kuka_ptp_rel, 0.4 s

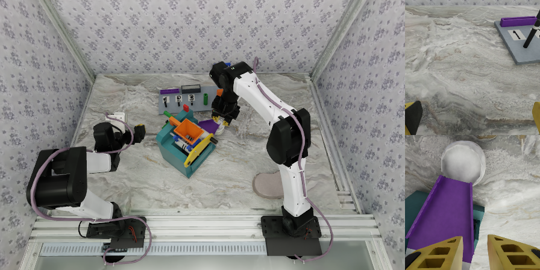R joints 30 125 120 -82 -8 55, 366 -71 143, -3 15 -99, -44 -89 -12, 19. L joints 4 91 23 42 12 2, 386 307 81, 89 -13 -44, -11 -99 7, 93. Camera -112 -3 855, 50 1 -86, 0 -100 -1

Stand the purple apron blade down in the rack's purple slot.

R: PTP_REL {A1 0.43, A2 -0.11, A3 -3.12, A4 2.43, A5 0.32, A6 -0.02}
R: GRIP(17.8)
